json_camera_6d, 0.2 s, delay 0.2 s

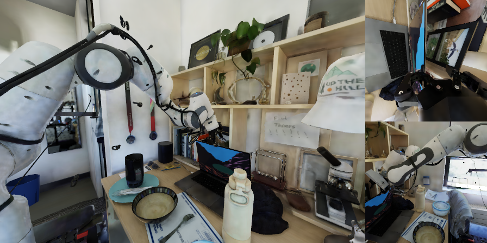R 220 122 781, 44 74 50, 57 -67 48, 73. Camera 482, -1 -99 -12
{"arm": {"position": [0.220, 0.122, 0.781], "rotation": [-0.688, -0.075, 0.722, 0.573, -0.665, 0.478], "gripper": 0.073}}

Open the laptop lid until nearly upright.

{"arm": {"position": [0.206, 0.078, 0.758], "rotation": [-0.683, -0.082, 0.726, 0.575, -0.674, 0.464], "gripper": 0.088}}
